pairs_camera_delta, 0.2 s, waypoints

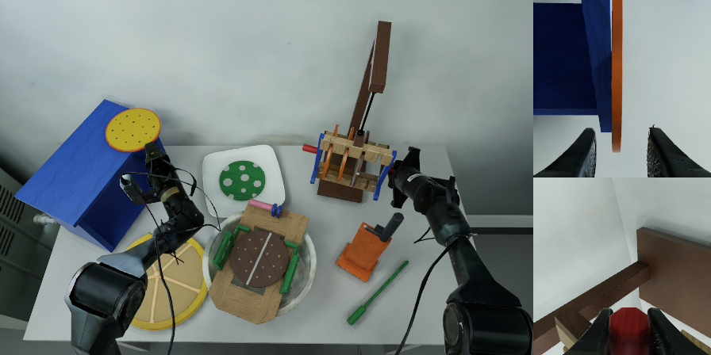R 318 -20 885, -1 -28 96, -21 94 27, 17. L -279 -64 875, -48 -75 45, -2 -51 -86, 26. Camera 944, -2 -51 -86

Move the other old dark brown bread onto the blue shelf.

R: position x=-1 y=+6 z=-5 rotation rx=+0.1 ry=+1.6 rz=+3.8 grip=-17 | L: position x=+21 y=+1 z=-4 rotation rx=-1.0 ry=-0.2 rz=+8.1 grip=+1
